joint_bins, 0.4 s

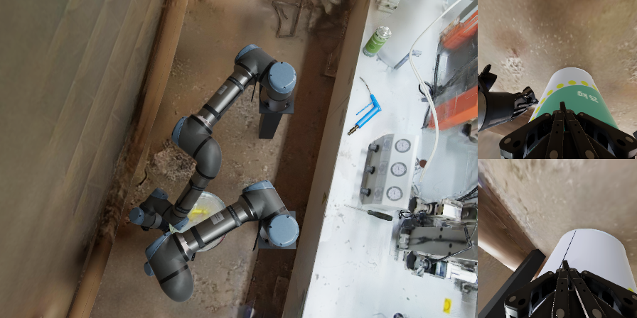R joints 121 -174 -83 -56 94 -32, -400 -418 -440, 62 29 -73, -73 55 -40, 0. L joints 142 -181 -38 -60 115 47, -506 -302 -348, 42 -15 -90, -1 99 -16, 0. Camera -165 -284 1435, 0 20 -98, 100 2 0

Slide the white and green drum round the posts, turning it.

131 131 114 139 126 124 0 129 132 120 128 131 124 0
